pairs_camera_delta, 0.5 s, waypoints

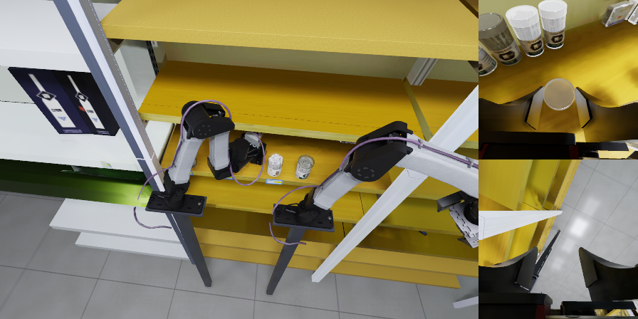R 595 176 708, 44 30 84, 30 84 -46, 78. L 83 -47 1070, 57 -50 65, 81 46 -36, 58. Camera 841, 0 -62 -79

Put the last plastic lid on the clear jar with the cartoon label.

R: rotation rx=+0.0 ry=+0.0 rz=-0.1 grip=-1 | L: position x=-45 y=+36 z=-92 rotation rx=+3.6 ry=-3.9 rz=-12.9 grip=-12
